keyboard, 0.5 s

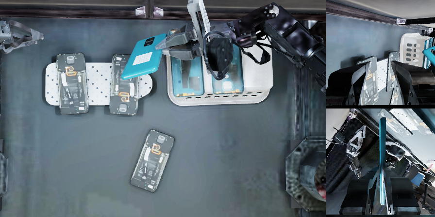R 28 628 144, -92 34 -18, 35 54 -76, 2. L -261 719 187, 77 61 21, 62 -79 2, 33. Camera 843, 5 100 3, 100 -5 0

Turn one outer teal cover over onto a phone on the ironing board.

R> a117 f60 s34 i30 q12 l5 x2 L> x1
